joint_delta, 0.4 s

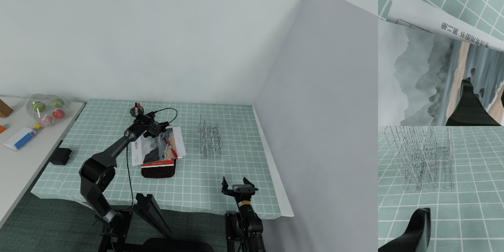R joints 4 1 2 10 20 -2, 176 -277 125, 93 8 -35, 5 -99 -10, 100. L joints -26 101 -92 5 58 -54, 411 115 172, 41 -16 -90, 38 -86 33, 34. Camera -113 -39 904, 62 0 -79, 3 -100 3

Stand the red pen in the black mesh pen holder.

L460493472478578441499
